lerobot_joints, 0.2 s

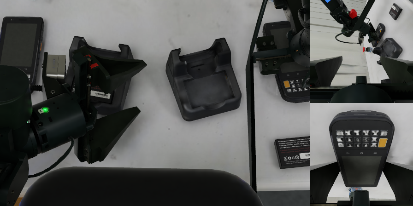R joints 3 144 104 -24 -3 -6, 560 -212 22, 43 6 -90, -16 99 -1, 70. L joints -13 102 38 47 41 -85, 387 40 197, 55 -80 -22, -24 11 -97, 83. Camera -9 4 849, 50 1 -87, 2 -100 0
{"right_j1.pos": 3.2, "right_j2.pos": 143.7, "right_j3.pos": 103.6, "right_j4.pos": -24.1, "right_j5.pos": -2.5, "right_j6.pos": -5.8, "right_grip.pos": 83, "left_j1.pos": -12.7, "left_j2.pos": 102.5, "left_j3.pos": 37.6, "left_j4.pos": 46.5, "left_j5.pos": 41.2, "left_j6.pos": -85.0, "left_grip.pos": 100}

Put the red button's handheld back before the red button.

{"right_j1.pos": 3.2, "right_j2.pos": 143.3, "right_j3.pos": 103.7, "right_j4.pos": -25.0, "right_j5.pos": -2.3, "right_j6.pos": -5.3, "right_grip.pos": 100, "left_j1.pos": -12.7, "left_j2.pos": 102.5, "left_j3.pos": 37.6, "left_j4.pos": 46.5, "left_j5.pos": 41.2, "left_j6.pos": -85.0, "left_grip.pos": 100}
